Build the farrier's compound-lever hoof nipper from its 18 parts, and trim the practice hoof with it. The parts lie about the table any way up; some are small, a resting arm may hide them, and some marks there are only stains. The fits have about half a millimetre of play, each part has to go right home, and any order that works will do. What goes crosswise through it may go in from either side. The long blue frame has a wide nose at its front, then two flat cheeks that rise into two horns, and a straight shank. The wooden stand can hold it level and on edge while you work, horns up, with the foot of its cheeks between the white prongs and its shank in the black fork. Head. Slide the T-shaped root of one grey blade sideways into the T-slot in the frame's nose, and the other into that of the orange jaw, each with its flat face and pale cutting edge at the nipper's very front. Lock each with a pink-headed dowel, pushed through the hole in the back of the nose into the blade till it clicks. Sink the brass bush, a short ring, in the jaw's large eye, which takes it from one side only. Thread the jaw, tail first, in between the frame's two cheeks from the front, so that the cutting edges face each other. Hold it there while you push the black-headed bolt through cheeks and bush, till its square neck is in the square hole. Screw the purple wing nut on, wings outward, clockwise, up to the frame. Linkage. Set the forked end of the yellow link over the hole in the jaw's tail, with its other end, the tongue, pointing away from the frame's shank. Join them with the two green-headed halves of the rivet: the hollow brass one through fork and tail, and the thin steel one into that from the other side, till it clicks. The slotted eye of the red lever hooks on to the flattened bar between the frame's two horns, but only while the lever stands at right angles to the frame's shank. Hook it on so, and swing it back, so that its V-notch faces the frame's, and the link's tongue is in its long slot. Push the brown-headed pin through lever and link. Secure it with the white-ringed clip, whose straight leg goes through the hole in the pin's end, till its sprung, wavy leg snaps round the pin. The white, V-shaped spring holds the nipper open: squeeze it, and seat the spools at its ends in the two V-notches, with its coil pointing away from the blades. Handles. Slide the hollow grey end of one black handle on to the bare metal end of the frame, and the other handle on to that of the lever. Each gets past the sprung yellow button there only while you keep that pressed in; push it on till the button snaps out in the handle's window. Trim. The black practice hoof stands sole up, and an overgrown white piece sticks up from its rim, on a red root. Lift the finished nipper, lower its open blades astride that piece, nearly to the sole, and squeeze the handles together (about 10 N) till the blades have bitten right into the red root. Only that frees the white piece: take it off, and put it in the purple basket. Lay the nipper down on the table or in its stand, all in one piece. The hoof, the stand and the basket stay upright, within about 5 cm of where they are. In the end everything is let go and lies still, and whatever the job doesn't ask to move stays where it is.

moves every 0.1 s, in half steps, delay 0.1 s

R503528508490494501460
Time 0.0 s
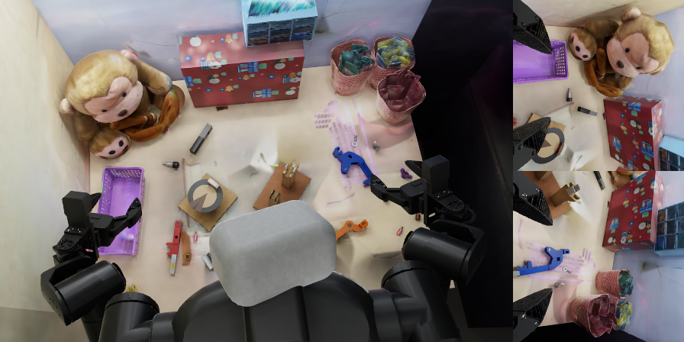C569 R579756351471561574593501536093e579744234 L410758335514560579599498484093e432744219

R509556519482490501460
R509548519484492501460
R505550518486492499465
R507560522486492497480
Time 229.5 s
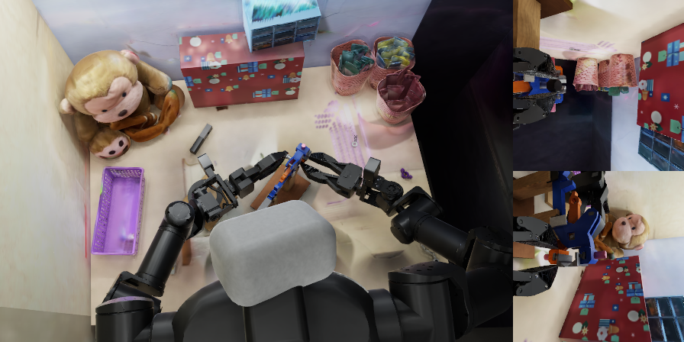C569 R529787368416519551553508584024e614722279 L517779369582501558501400500021e430745262

L515500489
L517500489e490498497
L517500487e488498499
L500500500500500500490
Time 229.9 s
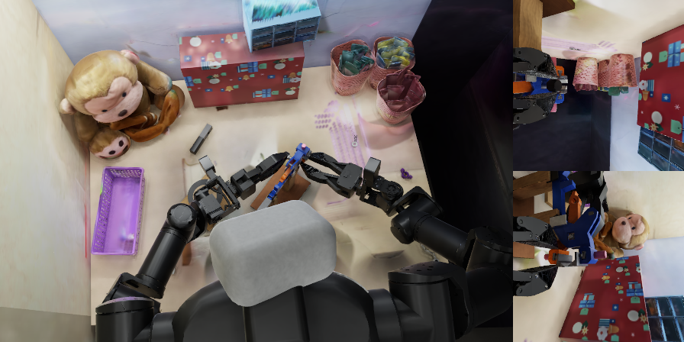C569 R529787368416519551553508584024e614722279 L517779368581500559501400500021e430746261

L500500500
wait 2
L506500494
L510500493
L510500493
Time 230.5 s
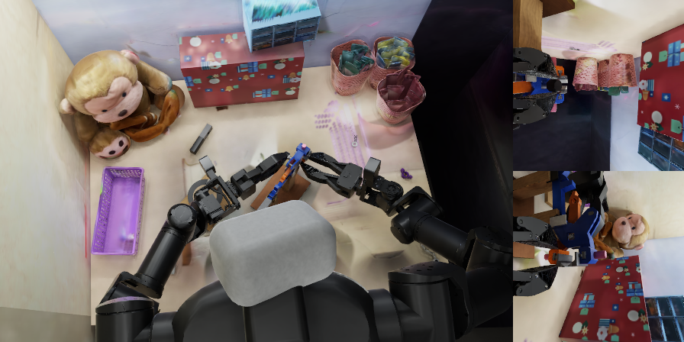C569 R529787368416519551553508584024e614722279 L517779368581500559501400500021e429745262

L513500491
L517500487
L517500485
L500500500500500500490
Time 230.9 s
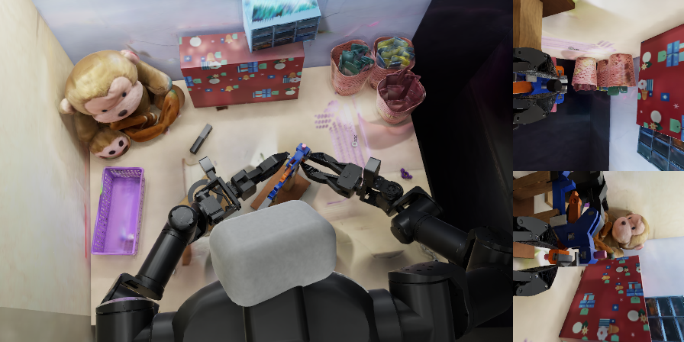C569 R529787368416519551553508584024e614722279 L518778368580500560501400499021e429746261

L500500500
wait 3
L504500496
L508500495
L510500493
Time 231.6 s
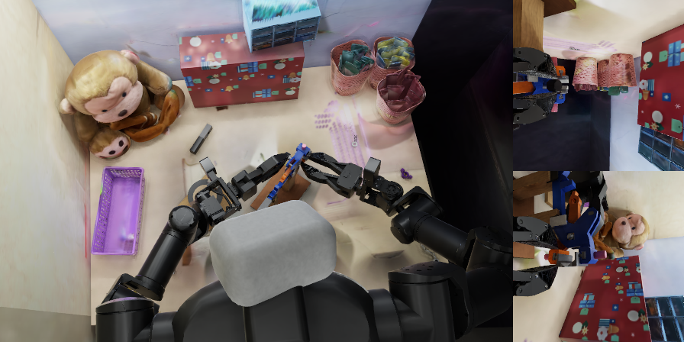C569 R529787368416519551553508584024e614722279 L518779368580500560501400499021e429746260

L508500493
L511500491
L513500491
L517500489
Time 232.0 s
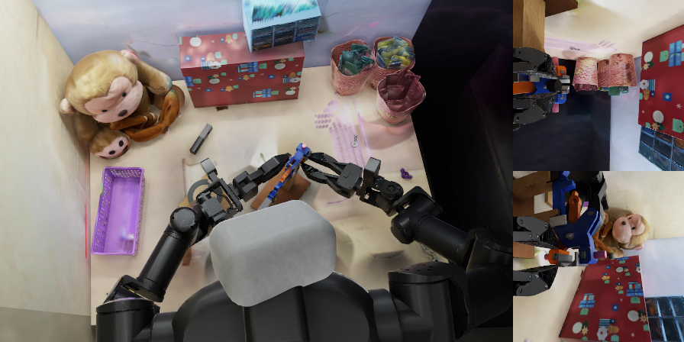C569 R529787368416519551553508584024e614722279 L519779367580500560501400499021e430746260

L515500491e492498501
L511500491e490496503
L511500491
L508500493
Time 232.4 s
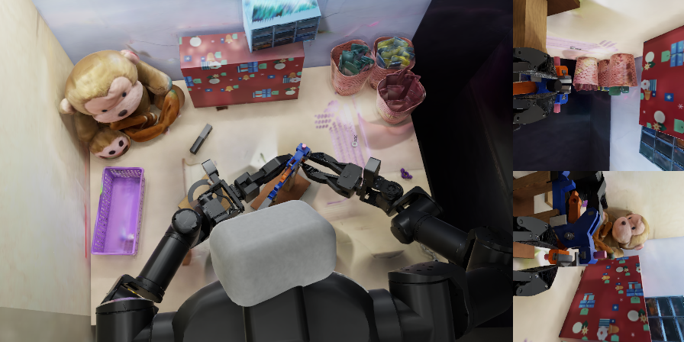C569 R529787368416519551553508584024e614722279 L520779367579500561501400499021e429746260

L508500493
L508500493
L508500495
L508500495
L508500493
L507500492
L507500490
L500500500500500500490
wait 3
R500500500500500500514
hold
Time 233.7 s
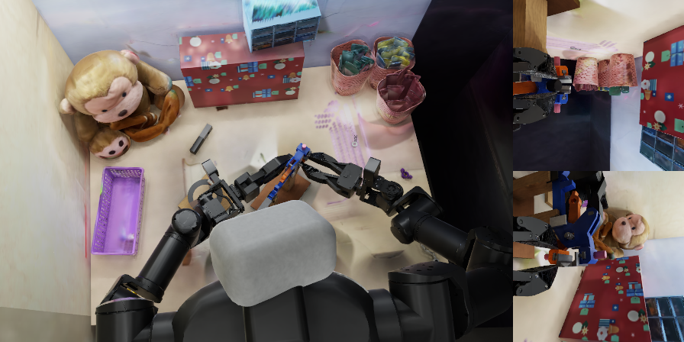C569 R529787368416519551553508584024e614722279 L520778367580500561501400499021e428746260

hold
R502500500500500500494
R502500502500500500490
R502500502500502500492
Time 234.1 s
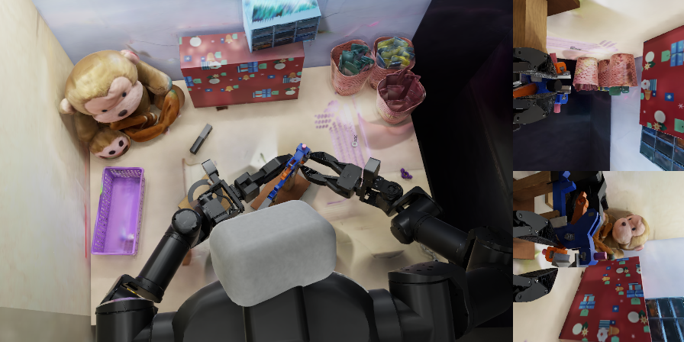C569 R528787367416519550553508585032e614722279 L520778367579500561501400499021e428746260

hold
hold
hold
R502500502500500500506
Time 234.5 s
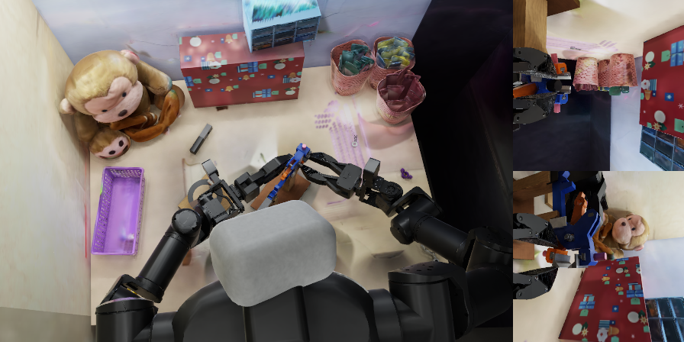C569 R528787367416519551553508585030e614722279 L520778367579500561501400499021e429746260

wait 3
L504500496
L508500495
L508500495
L506500494
L506500494
L506500494
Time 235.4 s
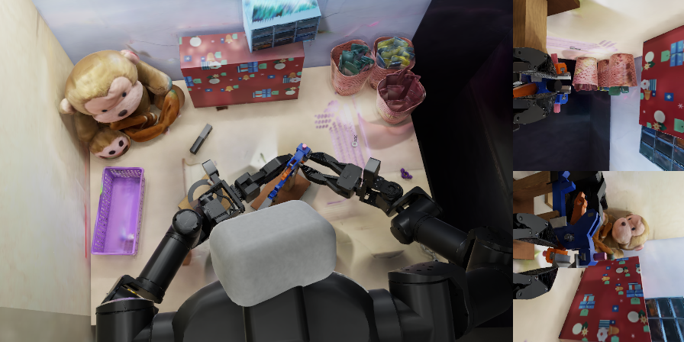C569 R528787367416519551553508584030e614722279 L520778367579500561501400499021e429746259

L506500494
L506500494
L506500494
L506500494
L506500494
L509500491
L513500489
L511500489
L511500491
L511500491
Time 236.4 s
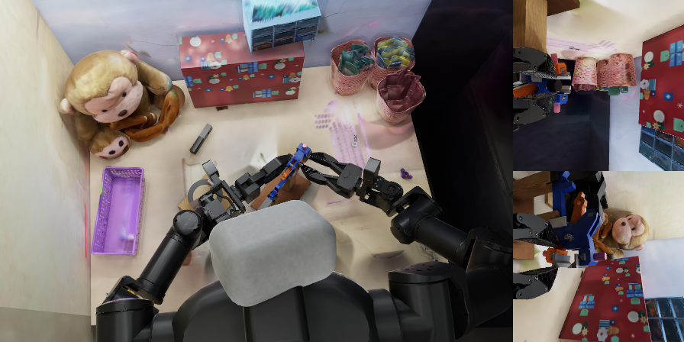C569 R528787367416519551553508585030e614722279 L520778367579500562501400499021e429746259

L500500500500500500490
hold
L500500500
L498500502
hold
L496500502
L496500502
L494500500504500496490
L494500500510500493490
L498502502508500495490
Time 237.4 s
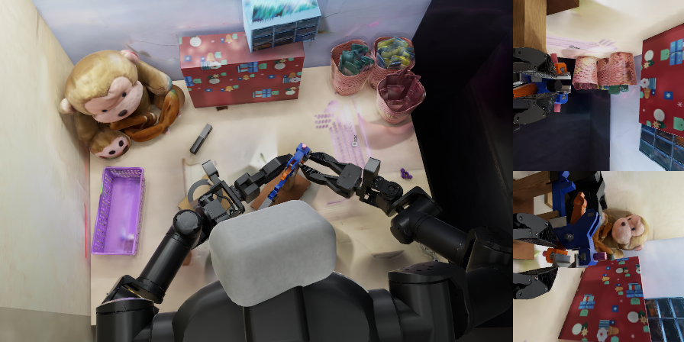C569 R528787367416519551553508585029e614722279 L519778367579498561499400497020e429746259

hold
L500500504496498504490
L500498504492498507490
L496496502489500509490e480496495
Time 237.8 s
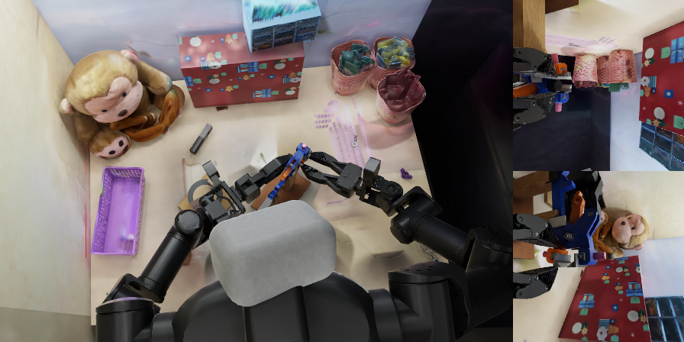C569 R529787368416519551553508584029e614722279 L520779367579497561499400497020e429746260

R498500496 L494496500489500509490e478494497
L494496498493500508490
L494496498496500504490
L494500500500500498490
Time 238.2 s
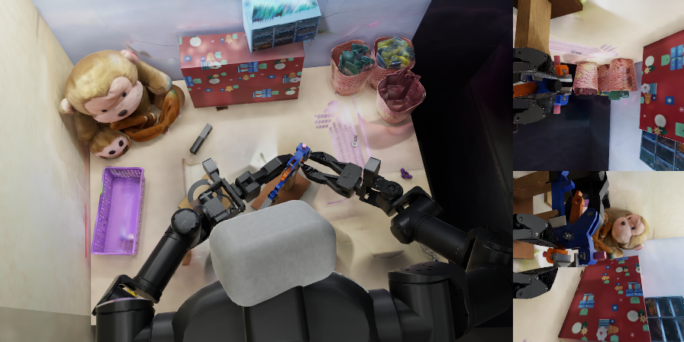C569 R528787368416519551553508584029e614722279 L520778367579506561505400504021e427745259

L496500500506498494490
L498500502508498495490
L498500504506500496490
L498500504
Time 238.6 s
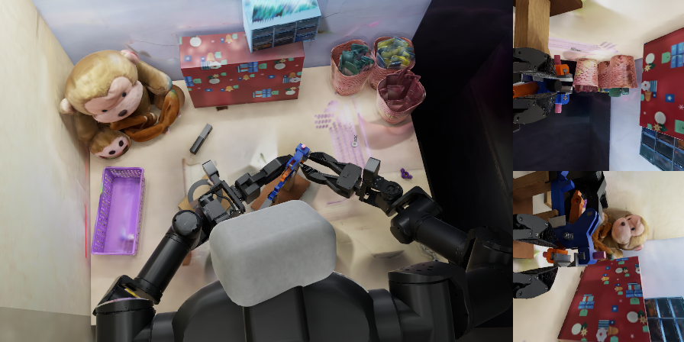C569 R528786368416519551553508585029e614722279 L520778366579502561502400500020e427745259

L496500504
L496500504
L496500504
L500500500
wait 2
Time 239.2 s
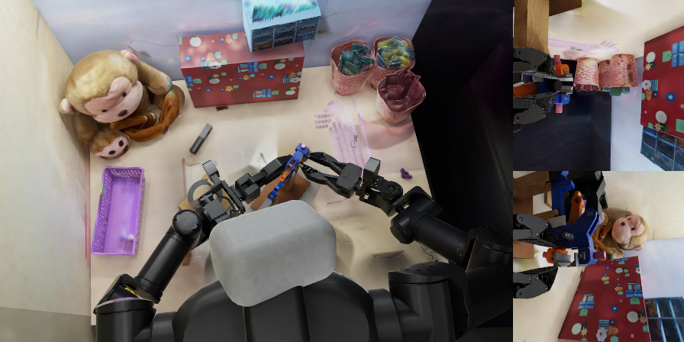C569 R528786368416519551553508585029e614722279 L520779366579501561501400500021e427745260

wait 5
L502500500
L502500498
hold
hold
hold
